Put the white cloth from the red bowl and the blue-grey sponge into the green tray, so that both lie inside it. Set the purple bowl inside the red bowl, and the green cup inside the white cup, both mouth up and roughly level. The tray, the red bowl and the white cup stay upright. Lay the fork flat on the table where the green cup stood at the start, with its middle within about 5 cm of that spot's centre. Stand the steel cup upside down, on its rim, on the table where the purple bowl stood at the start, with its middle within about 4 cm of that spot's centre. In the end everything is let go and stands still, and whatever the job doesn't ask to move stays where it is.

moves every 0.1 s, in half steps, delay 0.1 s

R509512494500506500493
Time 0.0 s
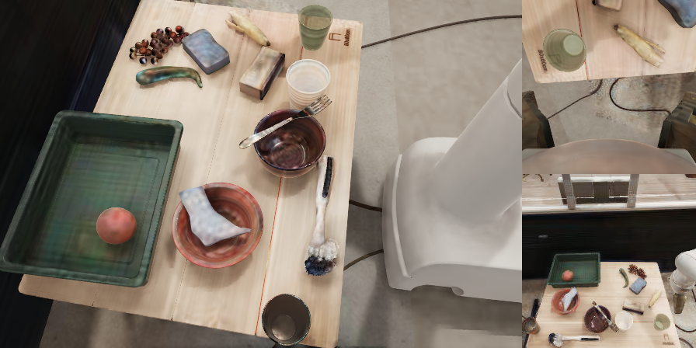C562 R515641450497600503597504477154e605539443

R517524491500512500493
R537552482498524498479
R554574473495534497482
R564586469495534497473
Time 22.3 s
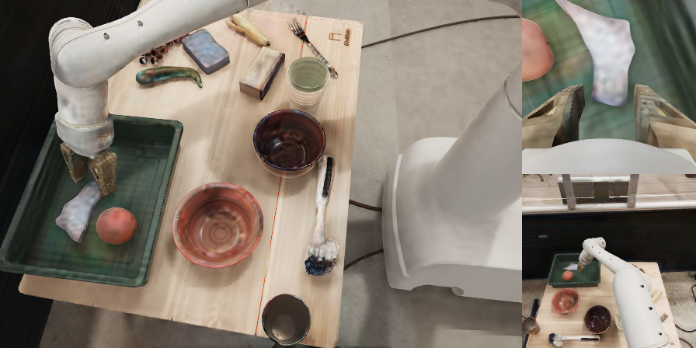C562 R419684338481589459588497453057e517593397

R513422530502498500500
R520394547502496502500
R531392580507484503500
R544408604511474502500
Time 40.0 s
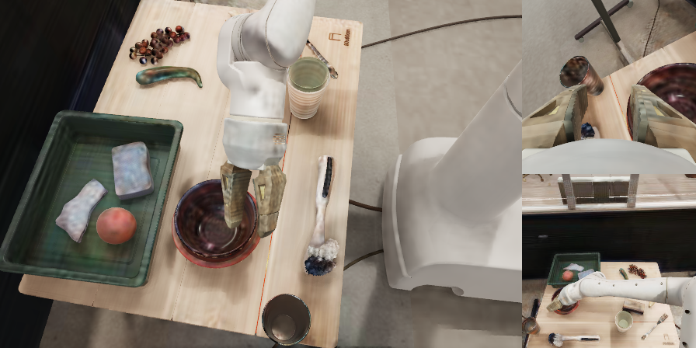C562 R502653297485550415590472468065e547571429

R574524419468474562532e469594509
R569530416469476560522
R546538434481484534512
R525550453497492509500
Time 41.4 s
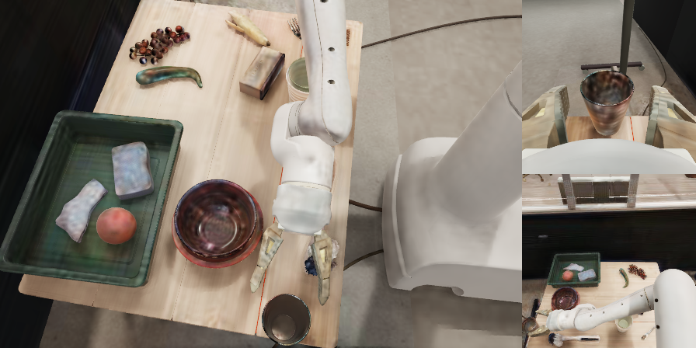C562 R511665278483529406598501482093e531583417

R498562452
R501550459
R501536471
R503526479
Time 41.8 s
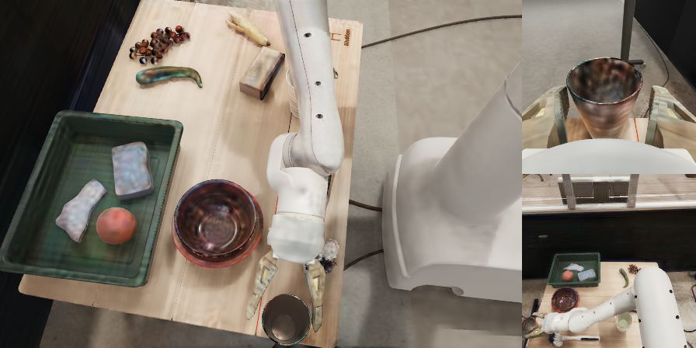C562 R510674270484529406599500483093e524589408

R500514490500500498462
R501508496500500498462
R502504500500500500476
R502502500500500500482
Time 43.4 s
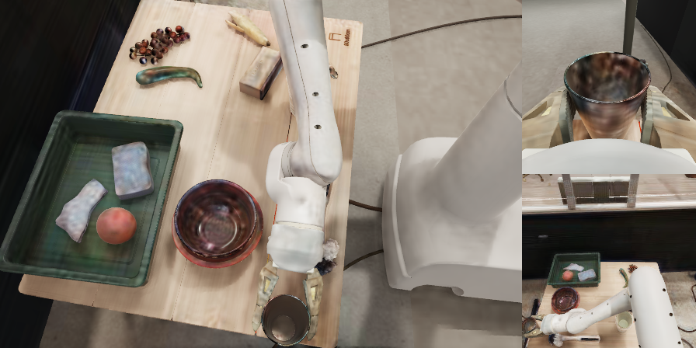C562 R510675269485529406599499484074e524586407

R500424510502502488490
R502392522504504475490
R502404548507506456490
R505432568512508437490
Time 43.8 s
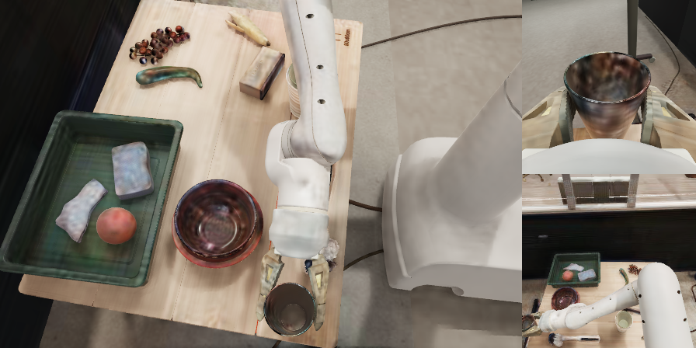C562 R514661273492537407596479483074e530579413

R499460579513512429490
R501476577513512429490
R504488574512512427490
R506490572512510427490
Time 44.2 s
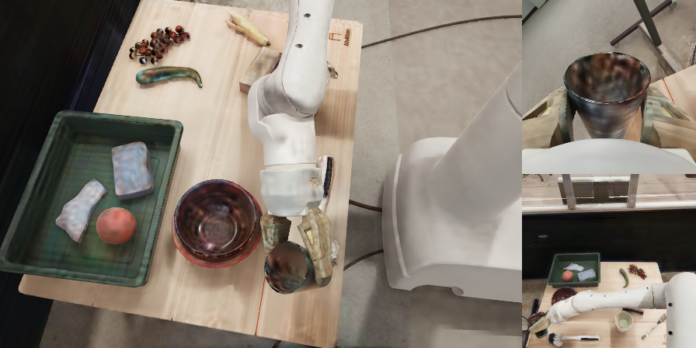C562 R517657291512548413566430471074e541578427

R506494574515512429490
R508496576517512428490
R508494576521512432490
R506496574525512433490
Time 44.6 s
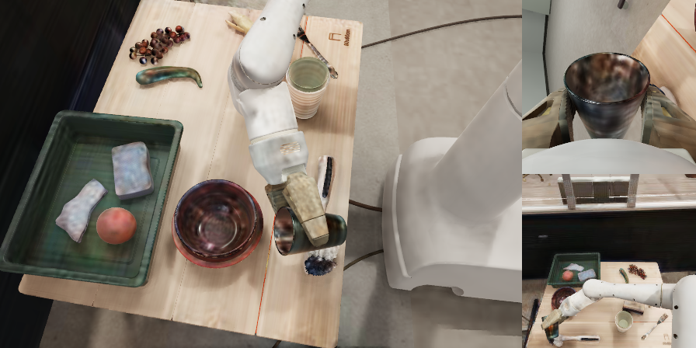C562 R520657305529548417525413458074e543576429

R510496573530510434490
R512496571534510434490
R510496571538510437490
R510496571540508439490
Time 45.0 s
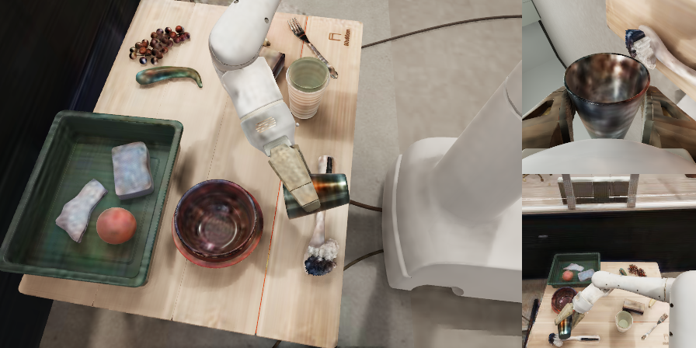C562 R523657321548548427478426437074e542570427

R511496569541508441490
R513496569540508439490
R513504569540508439490
R511514569540510439490
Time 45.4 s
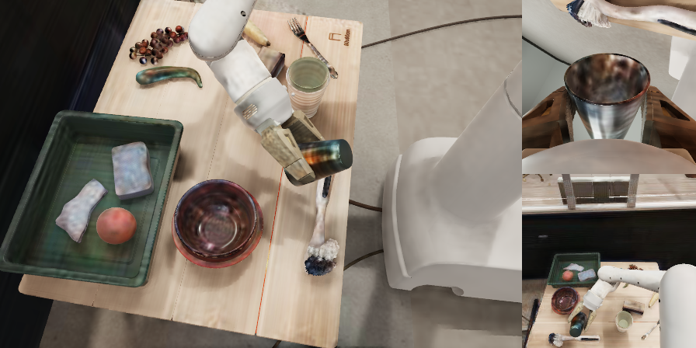C562 R527656337565543438447466422074e538568422

R511548557534508448490
R510580549527506457490
R508574523514502475490
R503558504505500491490
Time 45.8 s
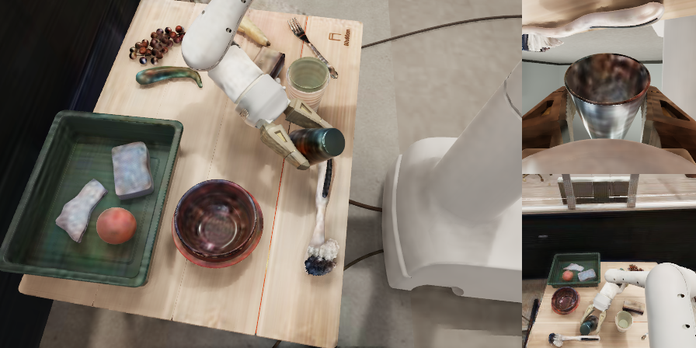C562 R529668347574534442439500421074e532574419

R499528496
R499510496
hold
hold
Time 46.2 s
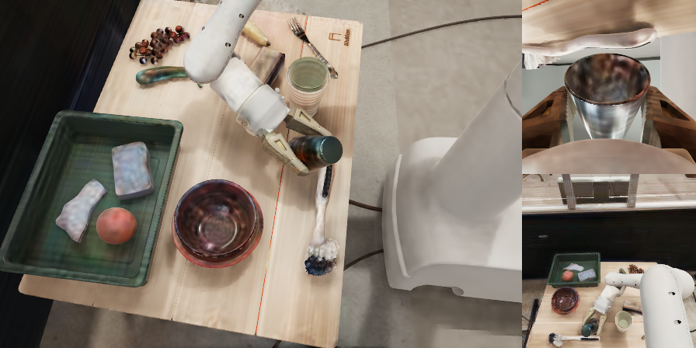C562 R529672346575533443439501421074e529579418

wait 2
R494514499498500500508
R489528498
R487532504
R484528511
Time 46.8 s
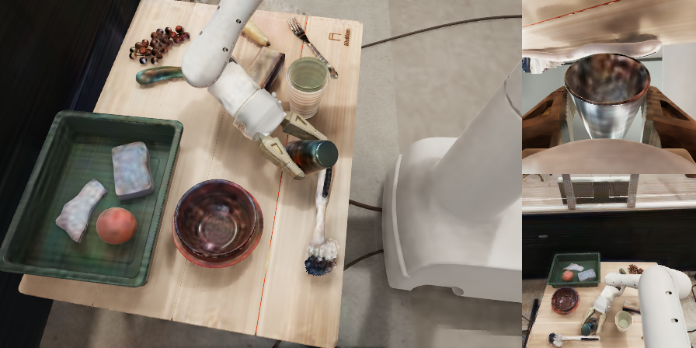C562 R527676346574533442439499421075e528582417

R480522515
R481520517
R481518517
R481516519
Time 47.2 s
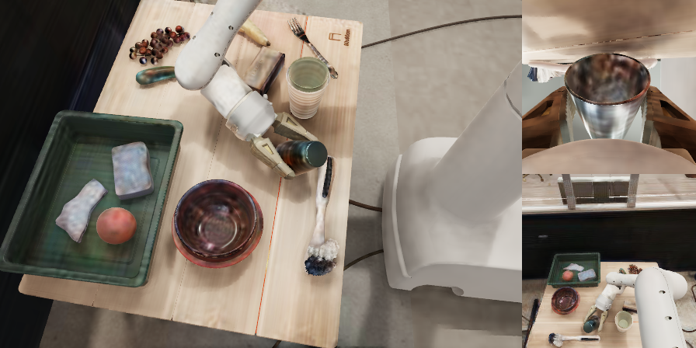C562 R523679349575533442439499421075e526586416

R481516517
R483520517502502500508
R492514512502500500521
R499506506502500500522e494500491
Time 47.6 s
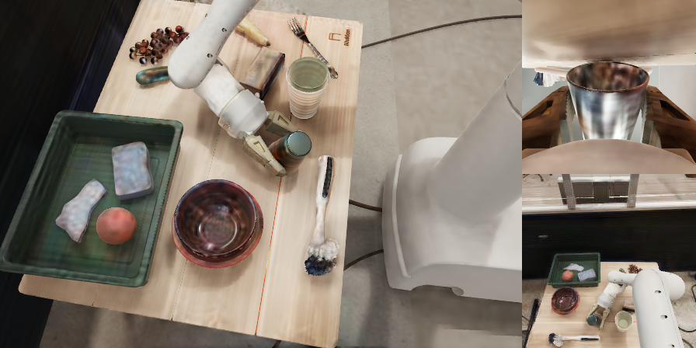C562 R519682352574533442438500421083e525589415

R500502502500500500512
hold
hold
hold
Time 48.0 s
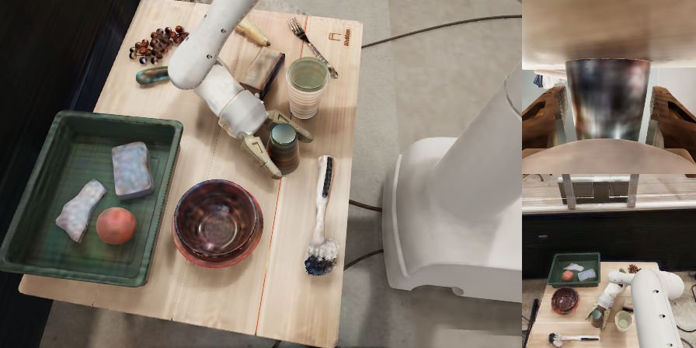C562 R519683352574533442438500421095e524588415

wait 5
R495486505
R489472510
R477438518503500504500
R466414526505500507500
R462392529512500514500
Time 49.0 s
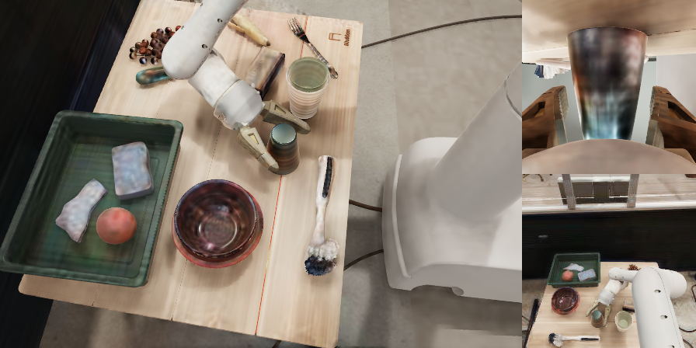C562 R516672355574535443439500421095e527580415

R462382529516502522500
R466384528516500524500
R468392528516500524500e546386486
R477422518513500516500e533416480
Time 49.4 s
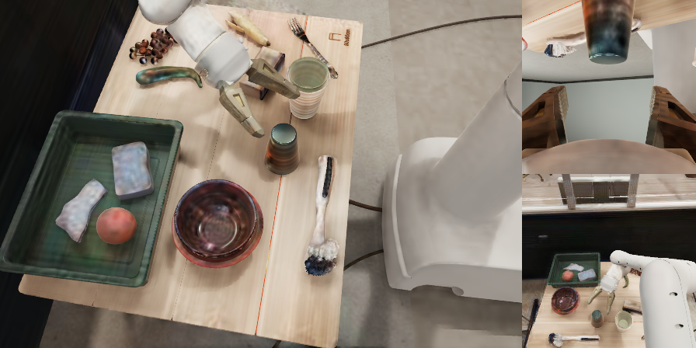C562 R509651361568551447439500421095e534562415

R483446509508500511500
R494476503505500505500
R498490502
hold
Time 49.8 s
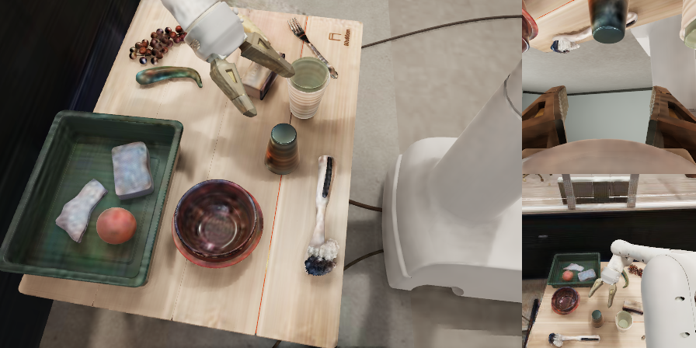C562 R507644362565556449439500421095e538553413

hold
hold
hold
hold
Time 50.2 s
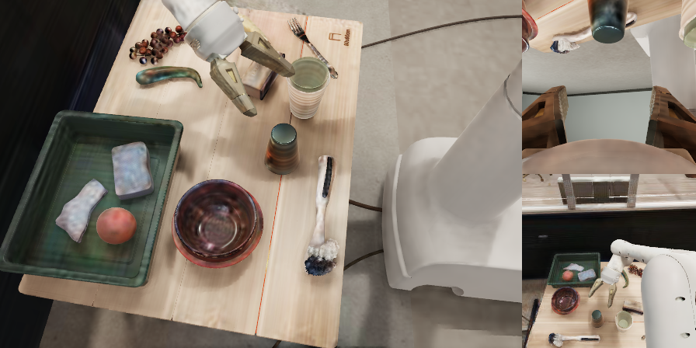C562 R507644362565557449439500421095e538553413

hold
hold
hold
hold
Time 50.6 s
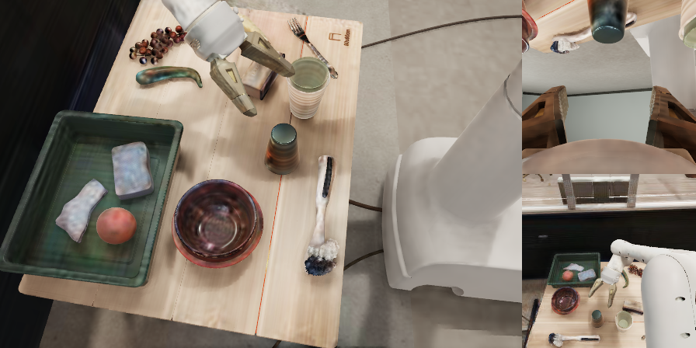C562 R507644362565557449439500421095e538553413

hold
hold
hold
hold
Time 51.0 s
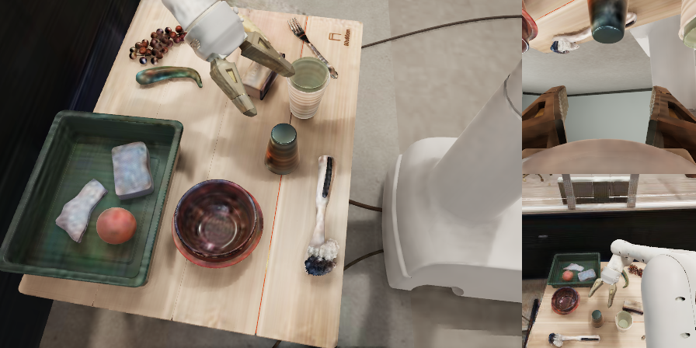C562 R507644362565557449439500421095e538553413

done
